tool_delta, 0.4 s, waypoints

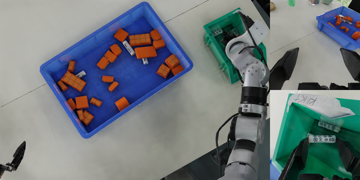R 284 976 370, 9 80 60, 72 37 -59, 50. L -325 907 69, 30 41 86, 95 -18 -24, 82. Camera 1017, 0 98 22, 100 0 0

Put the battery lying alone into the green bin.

R500511507498501500515 L500500500
